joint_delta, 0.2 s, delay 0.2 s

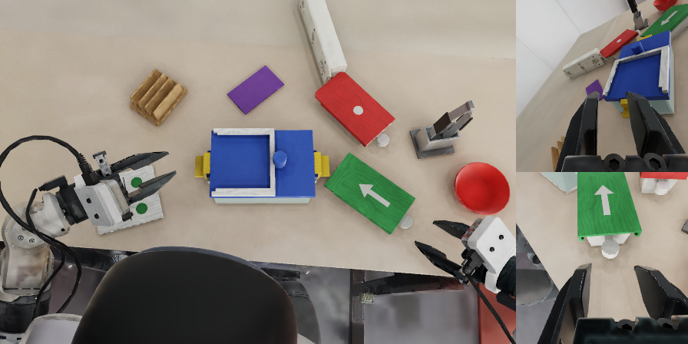R joints 10 -55 -22 12 25 -2 77, 217 -266 50, 43 67 -60, 84 -54 0, 40. L joints 12 34 22 -36 -10 -3 -58, 233 129 139, 63 -75 -20, -70 -44 -56, 24. Camera 76 -27 682, 30 5 -95, 17 -99 0

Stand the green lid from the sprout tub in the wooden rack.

R500500504505512498496499 L487425421510685285559499
